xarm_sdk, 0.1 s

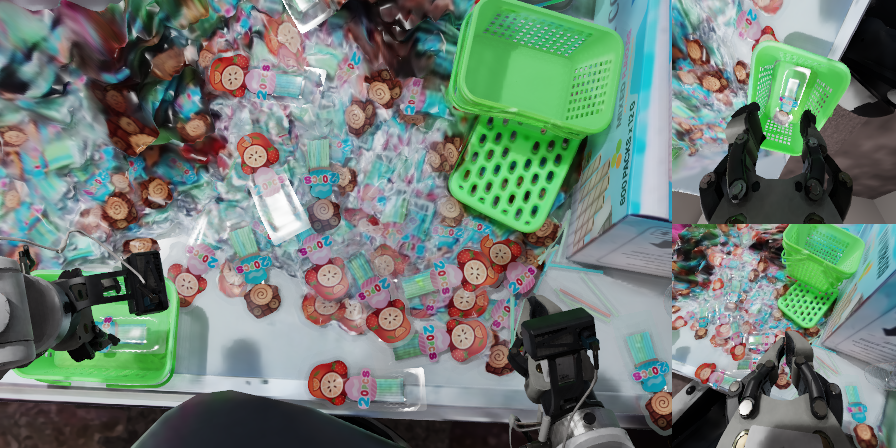R 377 -165 193, 75 52 -41, 57 -82 0, 0. L 183 309 136, 16 -13 -98, -82 -56 -6, 50. Camera 194 6 1129, 20 8 -98, 37 -93 0
right.set_servo_cartesian([376.5, -164.6, 193.1, -179.8, -66.0, 34.6])
right.set_gripper_position(0)
left.set_servo_cartesian([183.1, 309.4, 135.7, -176.3, -11.2, -56.2])
left.set_gripper_position(351)

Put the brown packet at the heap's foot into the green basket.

right.set_servo_cartesian([376.6, -164.4, 193.0, -179.9, -66.0, 34.7])
left.set_servo_cartesian([207.7, 281.0, 135.4, -177.3, -14.2, -38.1])
left.set_gripper_position(387)
